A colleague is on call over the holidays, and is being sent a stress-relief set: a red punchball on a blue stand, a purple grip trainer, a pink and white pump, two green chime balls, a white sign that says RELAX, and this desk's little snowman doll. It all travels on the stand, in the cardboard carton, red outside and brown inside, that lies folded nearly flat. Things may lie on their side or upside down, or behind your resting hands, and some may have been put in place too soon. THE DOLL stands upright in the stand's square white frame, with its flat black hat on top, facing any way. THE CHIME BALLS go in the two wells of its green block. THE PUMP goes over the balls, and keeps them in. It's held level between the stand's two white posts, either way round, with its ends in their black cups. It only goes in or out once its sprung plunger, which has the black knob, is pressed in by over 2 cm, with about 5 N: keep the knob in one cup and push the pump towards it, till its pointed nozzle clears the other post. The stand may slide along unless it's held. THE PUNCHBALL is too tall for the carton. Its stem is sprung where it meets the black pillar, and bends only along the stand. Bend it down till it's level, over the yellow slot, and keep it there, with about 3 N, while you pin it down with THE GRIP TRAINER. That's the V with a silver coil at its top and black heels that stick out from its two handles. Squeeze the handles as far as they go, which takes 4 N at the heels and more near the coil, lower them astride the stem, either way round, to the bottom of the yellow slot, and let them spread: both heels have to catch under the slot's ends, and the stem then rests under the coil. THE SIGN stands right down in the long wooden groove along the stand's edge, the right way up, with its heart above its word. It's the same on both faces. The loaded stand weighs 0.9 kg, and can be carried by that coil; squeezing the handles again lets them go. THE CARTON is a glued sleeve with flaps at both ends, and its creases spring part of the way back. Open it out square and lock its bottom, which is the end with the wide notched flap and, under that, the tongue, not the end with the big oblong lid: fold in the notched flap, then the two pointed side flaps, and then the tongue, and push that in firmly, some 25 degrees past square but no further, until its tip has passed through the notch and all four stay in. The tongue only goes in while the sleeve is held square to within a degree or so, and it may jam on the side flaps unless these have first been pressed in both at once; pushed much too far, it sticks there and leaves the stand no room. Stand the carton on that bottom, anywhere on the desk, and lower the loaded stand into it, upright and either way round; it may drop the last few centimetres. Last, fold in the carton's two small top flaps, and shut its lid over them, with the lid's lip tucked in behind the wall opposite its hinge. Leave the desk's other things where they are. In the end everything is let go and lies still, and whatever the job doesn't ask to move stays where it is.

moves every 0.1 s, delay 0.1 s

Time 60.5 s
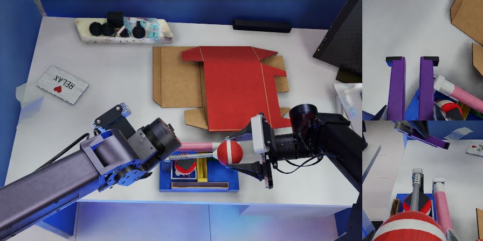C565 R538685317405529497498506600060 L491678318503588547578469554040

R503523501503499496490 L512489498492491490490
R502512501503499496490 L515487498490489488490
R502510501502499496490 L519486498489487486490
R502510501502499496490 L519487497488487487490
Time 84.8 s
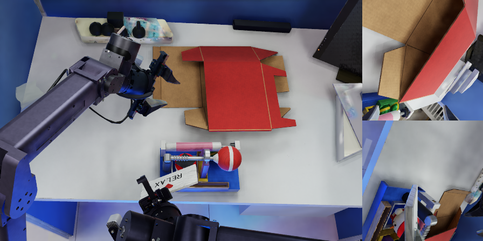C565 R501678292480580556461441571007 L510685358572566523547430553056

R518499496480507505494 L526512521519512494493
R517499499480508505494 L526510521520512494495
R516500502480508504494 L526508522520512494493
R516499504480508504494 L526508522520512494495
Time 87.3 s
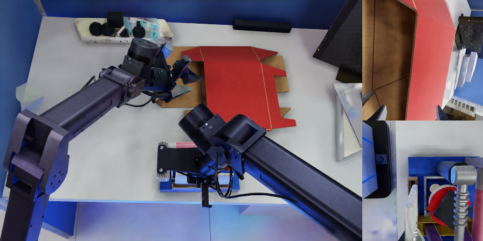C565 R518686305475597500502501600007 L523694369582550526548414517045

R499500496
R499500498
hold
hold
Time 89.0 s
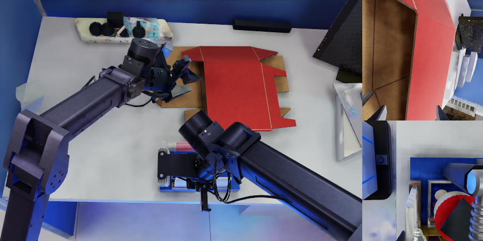C565 R518692305474597499500501600020 L523694369582550526548414517045

hold
hold
hold
hold
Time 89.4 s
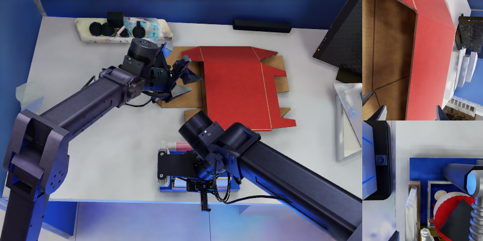C565 R518692305474597500500501600021 L523694369582550526548414517045

R504488500 L512506504
R507476499 L525513509
R506479499 L520513505
R508480498 L518512505
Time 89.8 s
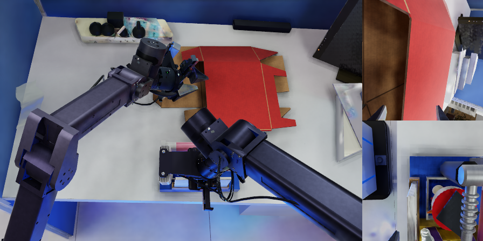C565 R519686305473596501501499600021 L530698370583550524548414516045

R509475497 L520510510
R506480498 L519513510
R504493498 L518515504
R502501498 L510503504500499495493
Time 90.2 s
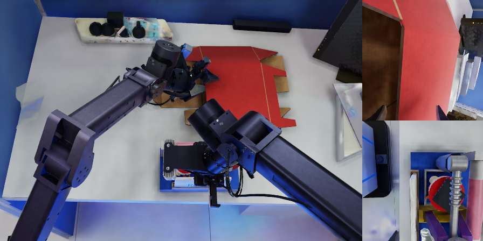C565 R521680305474596501501499600021 L538702374583550525547413515045

L503493506502499489493
L501486507504500485490
L500482508505500484493
L500480507505500483491
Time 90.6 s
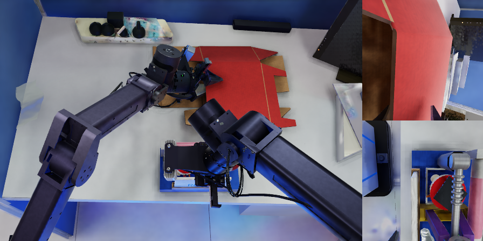C565 R522680305474597501501500600021 L539700375589538527536408513034

L501480506505500483493
L502482505505500484490
L501483505505500484493
L500482505505500483490
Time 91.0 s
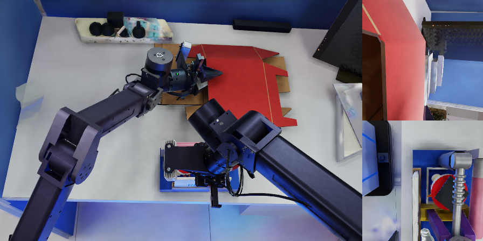C565 R522680305474597500500500600021 L540695378594518529517402507022

L500479506505500483493
L499484504503500489482
L499489502502500495485
L499493501
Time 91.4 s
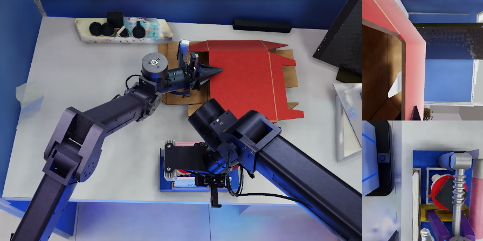C565 R522680305474597500500500600021 L541690379596502529501400502003

L499497501
L499497501
L499497502
L487489503493499499498
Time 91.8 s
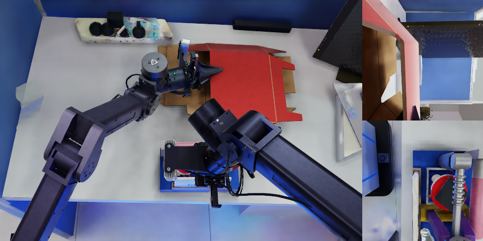C565 R522680305474597500500500600021 L541690379596501528501400502003

L475480504486499499498
L478483503486499500498
R512494505500501505512 L480486504488499500498
R525488510500501509512 L482488501487500501498
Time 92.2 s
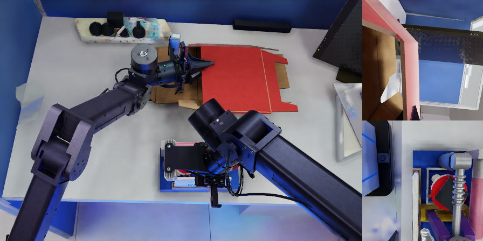C565 R523679305472596499501501600027 L533684381595504530500401515002

R532484513501501512506 L481484500486501501498
R519490506501499508500 L486488500490500500498
R517493510501499508512 L484490501490500500498
R521493517500499510512 L482489501488501501498
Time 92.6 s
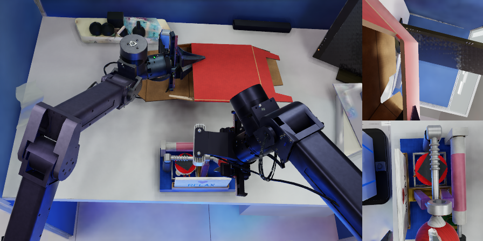C565 R532675310460592501503500600038 L527680381595509529500404528002

R527492523501500512507 L478485501486502501498
R515494513501499508500 L484489502490501500498
R512496515501498508511 L483489503490501500498
R515496523500499510511 L481488502489502501498
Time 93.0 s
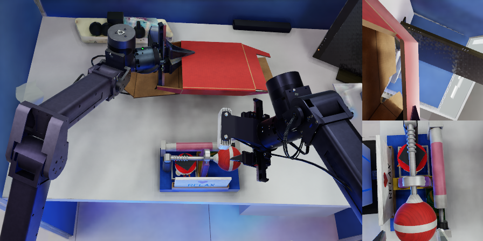C565 R541673317451587503506500600047 L521677383595513528500409540002

R521497529500500511506 L477487502486503501498
R512498517500499508500 L483490502491502500498
R509499518501499508511 L484490501491502500498
R511498525501499510510 L483488500489503500498
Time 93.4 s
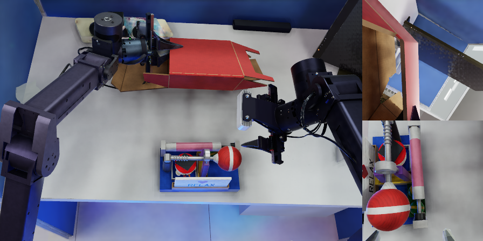C565 R547672327441581503507501600057 L513674385595517525501415552002

R516500531500500511505 L478487501487504500498
R510499519500500508500 L483492501490503501498
R507500519500499508510 L483496500489503501498
R509500526500500509510 L482497500487504501498
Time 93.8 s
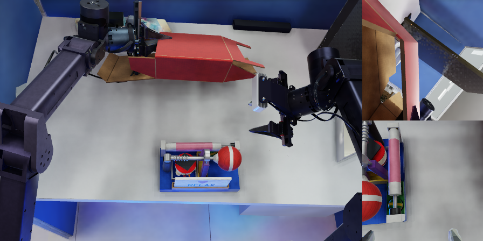C565 R553673337433574504508501600066 L506669387596519521502422562002

R510503532500500511505 L478494500485504500498
R508501519500500507500 L483496499489503500498
R504502519500499507508 L493501496494502500498
R504503527500500508508 L502502494497503500498
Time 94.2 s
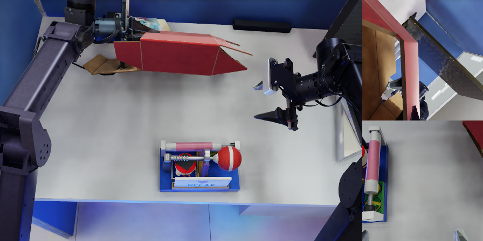C565 R557674349426567505508501600077 L498667389596523517504431572002

R504506531499500509500 L504500494499503499498
R503503520499500506500 L502499495
R502501515499500505507 L501499495
R501501515500500505507 L501497496
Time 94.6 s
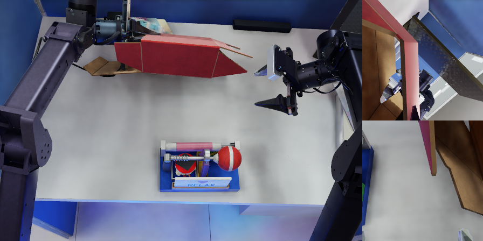C565 R559677359421562505508502600082 L499668388596523515505432573002

R500503514499500505500 L500496498
R501502511499501505500 L500496498
R500500509499501504500 L500496499
R499499507499500503500 L500498499
